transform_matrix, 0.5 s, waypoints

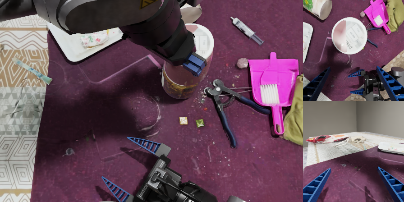R 238 66 78, 42 90 -10, 91 -42 0, 101. L 410 -22 281, 11 -24 -96, -51 -85 16, 100. Camera 149 -18 849, 30 4 -95, 12 -99 0
right matrix: 0.046 0.908 0.417 0.238 0.094 -0.419 0.903 0.066 0.995 -0.002 -0.104 0.078; gripper: 0.101
left matrix: 0.854 -0.508 0.110 0.410 -0.472 -0.847 -0.244 -0.022 0.217 0.157 -0.964 0.281; gripper: 0.100

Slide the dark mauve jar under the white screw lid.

right matrix: 0.045 0.908 0.416 0.238 0.094 -0.419 0.903 0.066 0.995 -0.001 -0.104 0.078
left matrix: 0.856 -0.507 0.101 0.407 -0.475 -0.848 -0.236 -0.018 0.205 0.154 -0.966 0.278; gripper: 0.101
